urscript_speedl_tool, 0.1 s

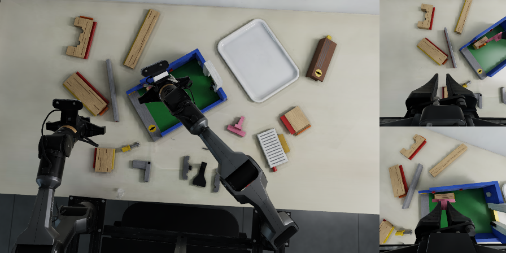R -94 1185 301, -27 87 42, 90 8 42, 12. L -317 1147 181, 5 90 43, 100 -1 -9, 20. Camera 1315, 0 99 14, 100 0 0

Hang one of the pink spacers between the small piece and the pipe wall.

speedl(in_tool([-0.016, 0.001, 0.077, 0.00, -0.01, -0.05]), a=5) # right
rq_move(255) # right
speedl(in_tool([0.000, 0.000, 0.000, 0.00, 0.00, 0.00]), a=5) # left
rq_move(201) # left
